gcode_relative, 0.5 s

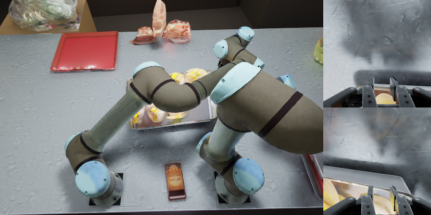R 387 -304 95, 18 60 -78, -98 7 -18, 31. L 613 -315 84, 9 16 -98, -99 7 -8, 30. Camera -167 25 927, 55 0 -84, -2 -100 -1

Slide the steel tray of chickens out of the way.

T1 G91 G1 X1.1 Y17.3 Z-48.8 A0.0 B0.0 C0.0 S30.3
T2 G91 G1 X0.1 Y3.0 Z-41.2 A0.6 B1.9 C0.0 S30.3
